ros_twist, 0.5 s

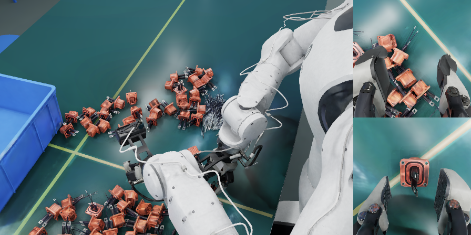R 285 87 58, 20 26 -94, 78 -62 -1, 53. L 458 173 163, 54 -46 -71, -64 -77 0, 54. Camera 144 727 1001, 25 -65 -72, -93 -36 0

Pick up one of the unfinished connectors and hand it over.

right_twist: {linear: {x: 0.032, y: -0.046, z: 0.071}, angular: {x: -0.24, y: -0.11, z: 0.57}}
right_gripper: {position: 0.053}
left_twist: {linear: {x: 0.000, y: 0.000, z: 0.000}, angular: {x: 0.00, y: 0.00, z: 0.00}}
left_gripper: {position: 0.054}
